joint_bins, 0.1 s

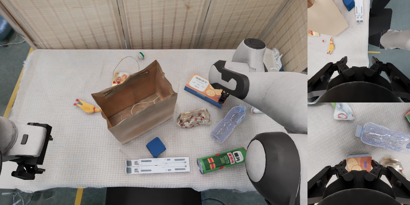R joints -5 34 -2 -105 -1 133 69, 611 -331 52, -12 -2 -99, -86 50 9, 85. L joints 6 -48 7 -158 5 108 53, 280 321 291, -4 -1 -100, -100 -2 4, 85. Camera 216 -14 871, 39 2 -92, 4 -100 -1

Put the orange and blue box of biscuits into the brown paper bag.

128 127 128 126 128 129 128 255 128 128 128 128 128 128 128 255
